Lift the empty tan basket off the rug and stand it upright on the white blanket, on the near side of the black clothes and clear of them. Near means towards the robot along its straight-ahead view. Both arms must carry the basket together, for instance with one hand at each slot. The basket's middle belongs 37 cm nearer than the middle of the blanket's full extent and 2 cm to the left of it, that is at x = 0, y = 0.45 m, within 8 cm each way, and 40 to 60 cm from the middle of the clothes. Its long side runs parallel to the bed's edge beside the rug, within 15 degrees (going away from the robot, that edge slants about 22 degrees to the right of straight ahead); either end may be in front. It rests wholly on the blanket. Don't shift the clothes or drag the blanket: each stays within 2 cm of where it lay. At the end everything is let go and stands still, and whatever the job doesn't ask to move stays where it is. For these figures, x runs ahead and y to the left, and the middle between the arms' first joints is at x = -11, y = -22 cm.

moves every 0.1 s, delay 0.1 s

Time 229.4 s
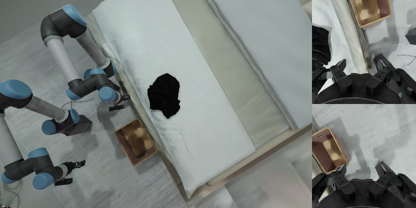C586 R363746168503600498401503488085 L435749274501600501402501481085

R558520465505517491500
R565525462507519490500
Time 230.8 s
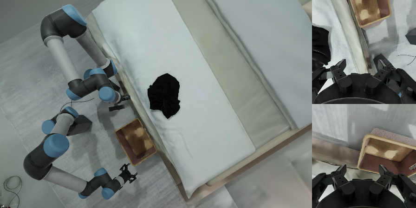C586 R451805137546585525435514575085 L435749274501600501402501481085

R534553512513511498500
R525543512511508499500
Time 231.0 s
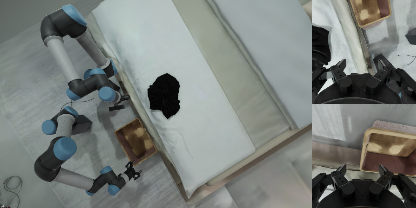C586 R458816139549582528441507581085 L435749274501600501402501481085

R518533510508506499500
R510521507505503500500
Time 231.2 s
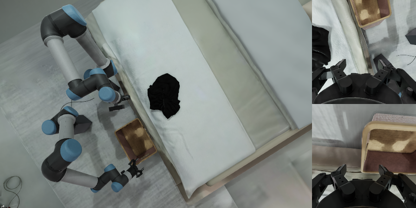C586 R463823141552580531446503584085 L435749274501600501402501481085

R504511504503502500500
R501504502
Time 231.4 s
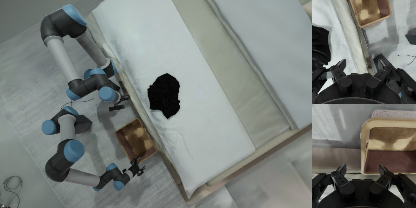C586 R464826142552579532447501585085 L435749274501600501402501481085

R500502502
R500502502
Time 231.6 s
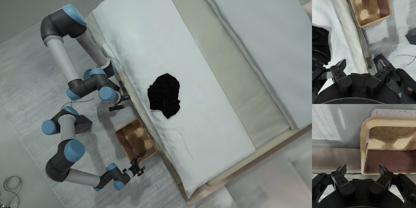C586 R465826142553579532448500585085 L435749274501600501402501481085

R499502502
R499502502
R499502502
R499502502
R499502502
R500502501
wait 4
L501502497500501500500
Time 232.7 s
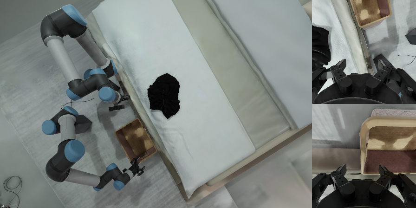C586 R465827142552579532448500585085 L435749274501600501402501481085

L502509488499505501500
L504520475499510502500
L505532463498516502500
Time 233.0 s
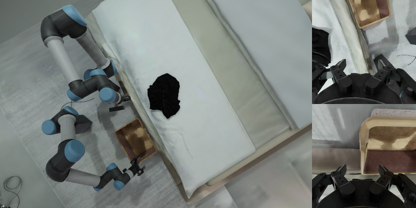C586 R465827142552579533448500585085 L436751271501600500401501485085

L505543453498520503500
L503553448497524503500
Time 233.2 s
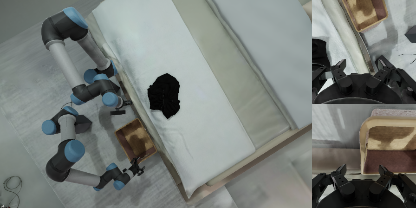C586 R465827142552579533448500585085 L437756264499600499400499495085

L501562445497527504500
L497569446496529504500
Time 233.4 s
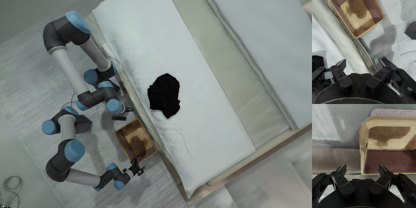C586 R465827142552579533448500585085 L438766254497600497401498510085

L493574448496531504500
L488577453495531504500
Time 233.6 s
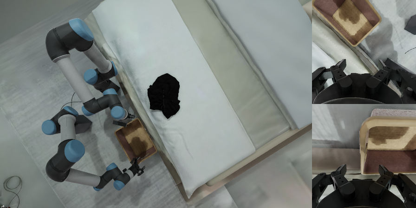C586 R465827142552579533448500585085 L438778244494600495404496528085

L484578460495532503500
L481576468495530503500
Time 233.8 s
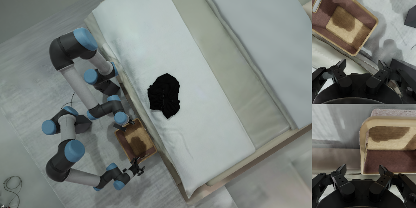C586 R465827142552579533448500585085 L436791236491599493412496547085

L479571476495529502500
L479565483495526503500
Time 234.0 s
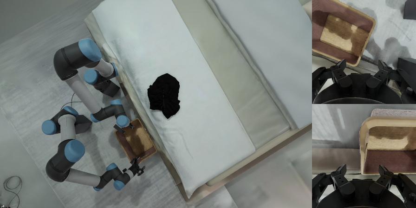C586 R465827142552579533448500585085 L433805230488599491422496563085

L480556489495523502500
L482546494496519502500
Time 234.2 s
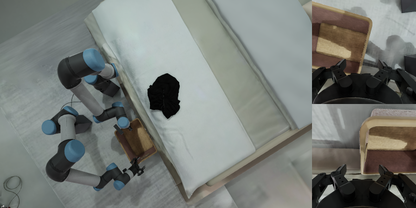C586 R465827142552579533448500585085 L429816226486598490434498575085

L486535498497515501500
L490523500499509501500
